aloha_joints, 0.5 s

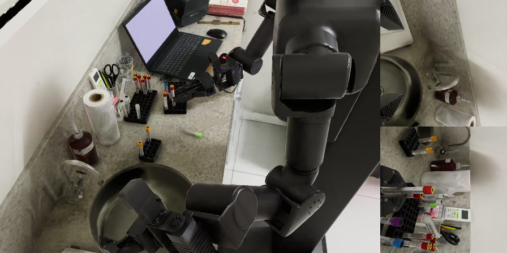R joints -2 -57 63 -95 -33 -35 -19, 371 -159 83, 84 49 -22, 51 -86 0, 12. L joints 3 8 47 -130 -31 47 -91, 376 442 241, 76 -31 -58, -38 -92 -1, 103. Camera 145 741 932, 12 -66 -74, -98 -18 0
[0.057, 0.139, 0.819, -2.272, -0.545, 0.823, -1.597, 1.00, -0.031, -0.990, 1.093, -1.656, -0.574, -0.614, -0.332, 0.11]

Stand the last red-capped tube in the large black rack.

[0.057, 0.139, 0.819, -2.272, -0.545, 0.823, -1.597, 1.00, -0.028, -0.956, 1.095, -1.593, -0.579, -0.646, -0.297, 0.00]
